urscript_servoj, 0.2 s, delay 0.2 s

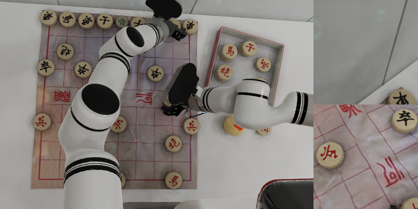R joints 66 113 -149 -69 -129 -52 200, 314 68 20, 18 31 -93, 87 -49 0, 57. L joints -64 -108 -17 -20 18 -21 71, 534 55 27, 47 -41 -78, -65 -76 1, 52. Camera 153 209 870, 17 -11 -98, -1 -99 11
servoj([1.1464, 1.9751, -2.5932, -1.2035, -2.2450, -0.9157, 3.4898]) # right
rq_move(22) # right
servoj([-1.1184, -1.8815, -0.2930, -0.3408, 0.3174, -0.3719, 1.2454]) # left
rq_move(41) # left

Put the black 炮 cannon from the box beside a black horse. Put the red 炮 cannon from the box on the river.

servoj([1.1576, 1.9566, -2.5814, -1.2375, -2.2410, -0.9416, 3.5070]) # right
rq_move(17) # right
servoj([-1.1294, -1.8039, -0.2407, -0.4699, 0.3277, -0.3114, 1.1728]) # left
rq_move(42) # left
